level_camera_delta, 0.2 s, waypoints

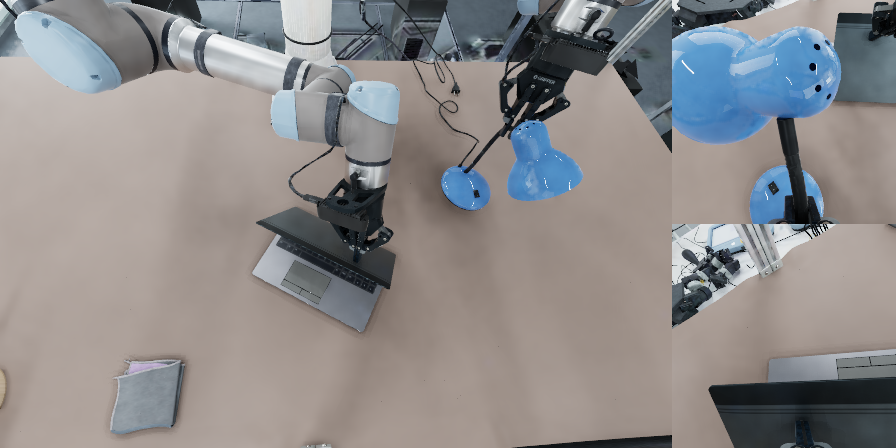R 72 557 185, 1 87 -50, -86 26 43, 0. L 382 434 421, -17 91 -39, -92 0 39, 13. Camera 704, 4 91 42, 100 -5 0

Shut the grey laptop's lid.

R487516480499500499500 L500500500500500500487
